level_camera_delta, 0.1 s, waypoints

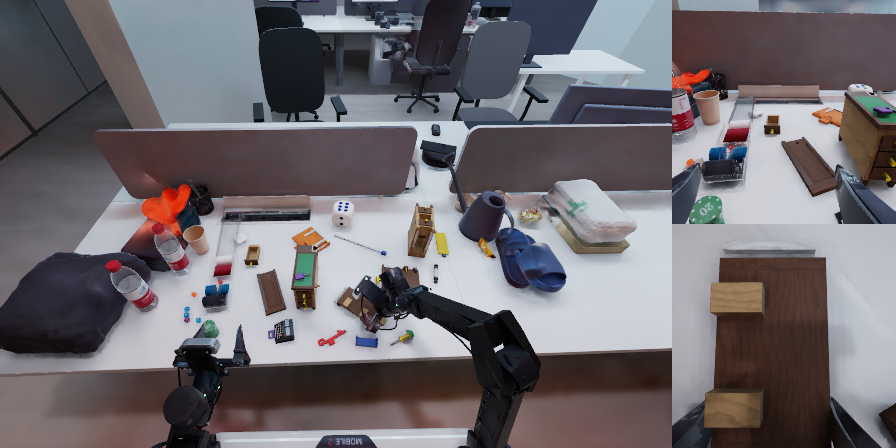R 114 844 433, -41 87 29, 58 0 81, 70. L -274 691 302, 0 -1 100, 100 0 0, 89. Camera 865, 1 72 69, 100 -1 0

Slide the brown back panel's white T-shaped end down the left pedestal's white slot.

R500485500500500500460
